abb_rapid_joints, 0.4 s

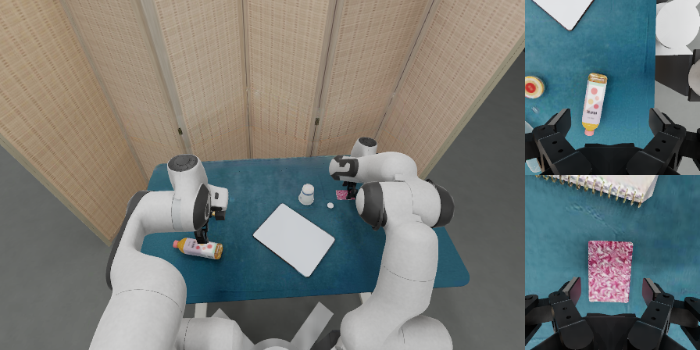R joints -6 38 -3 -103 4 140 34, 646 -349 42, 0 1 -100, -100 0 0, 68. L joints 0 -41 0 -154 -1 112 46, 327 246 306, 0 -1 -100, -100 2 0, 85. Camera -97 76 1112, 62 -2 -78, -3 -100 0
T_ROB_R: MoveAbsJ [-5.7,37.5,-3.3,-102.8,3.7,140.1,33.8], vmax, fine, tool0;
T_ROB_R: g_MoveTo 67.8;
T_ROB_L: MoveAbsJ [-0.2,-41.0,-0.2,-153.8,-0.7,112.3,46.0], vmax, fine, tool0;
T_ROB_L: g_MoveTo 84.9;

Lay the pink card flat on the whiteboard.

T_ROB_R: MoveAbsJ [-5.3,40.2,-3.9,-101.5,3.8,141.4,35.3], vmax, fine, tool0;
T_ROB_R: g_MoveTo 68.0;
